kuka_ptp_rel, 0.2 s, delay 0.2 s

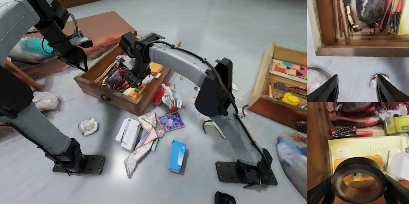R joints 51 141 142 -66 0 -6, 357 123 130, 27 34 -90, 84 -54 5, 64. L joints 4 98 106 -86 0 27, 341 348 228, 20 1 -98, -39 -91 -9, 51. Camera -86 -7 557, 60 7 -80, 6 -100 -4

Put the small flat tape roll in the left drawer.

R: PTP_REL {A1 0.04, A2 0.36, A3 -0.84, A4 0.55, A5 0.03, A6 -0.04}
R: GRIP(60.0)
L: GRIP(51.7)
